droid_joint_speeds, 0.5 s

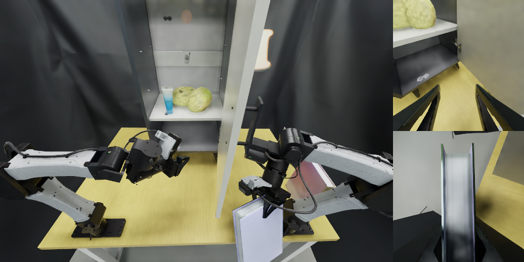R joints 69 64 72 -91 -35 -36, -33 -214 237, -51 29 -81, 84 37 -39, 36. L joints -87 72 69 -27 -42 -21, 132 50 313, 70 -61 -38, -65 -76 1, 63. Camera -250 -5 723, 79 -1 -61, -1 -100 0

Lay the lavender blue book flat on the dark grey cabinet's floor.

[0.57, 0.15, 0.18, 0.00, 0.20, 0.28, 1.00, -0.36, -0.15, -0.43, 0.36, -0.02, 0.05, 0.35]
